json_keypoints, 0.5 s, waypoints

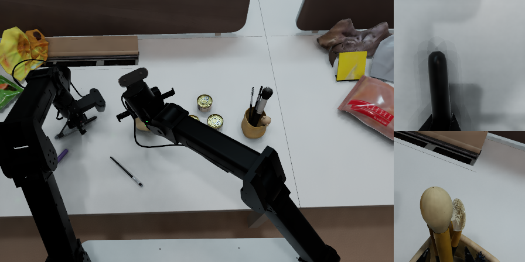R 469 168 139, 75 35 -56, 45 -89 5, 25. L 447 391 12, 1 0 -100, -85 -53 -1, 12. Camera -10 7 849, 45 0 -89, -1 -100 0
{"right": {"points": [378.5, 126.3, 206.7, 458.2, 188.4, 138.2, 478.8, 148.1, 140.6]}, "left": {"points": [446.3, 390.9, 132.5, 433.1, 382.6, 12.4, 460.7, 399.6, 12.5]}}

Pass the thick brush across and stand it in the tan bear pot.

{"right": {"points": [329.5, 103.5, 246.4, 409.1, 166.3, 178.3, 430.1, 125.3, 180.6]}, "left": {"points": [443.7, 390.0, 184.0, 435.6, 384.3, 64.0, 452.5, 395.0, 64.1]}}
